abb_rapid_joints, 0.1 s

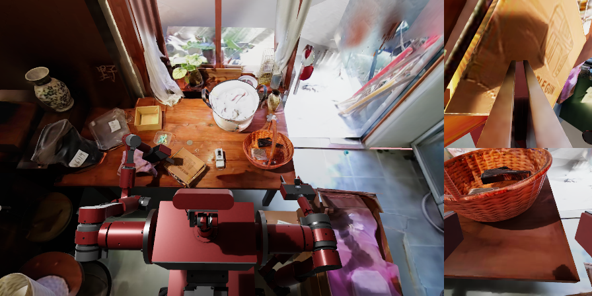R joints 83 -105 -42 -127 47 74 -47, 375 -423 130, 88 11 -46, 6 -99 -14, 91. L joints -114 -94 96 -100 -43 113 -26, 486 243 89, -3 -64 -76, -3 -76 65, 0. Camera -160 -45 1350, 51 0 -86, 1 -100 1
T_ROB_R: MoveAbsJ [82.5,-105.3,-41.8,-127.1,47.3,74.3,-46.9], vmax, fine, tool0;
T_ROB_R: g_MoveTo 90.9;
T_ROB_L: MoveAbsJ [-113.6,-93.7,95.9,-100.1,-43.4,113.1,-26.0], vmax, fine, tool0;
T_ROB_L: g_MoveTo 0.0;

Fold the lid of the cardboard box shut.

T_ROB_R: MoveAbsJ [82.6,-105.3,-41.8,-127.2,47.7,74.2,-46.9], vmax, fine, tool0;
T_ROB_R: g_MoveTo 91.5;
T_ROB_L: MoveAbsJ [-115.3,-93.2,95.1,-103.1,-44.5,116.4,-28.7], vmax, fine, tool0;
T_ROB_L: g_MoveTo 15.0;
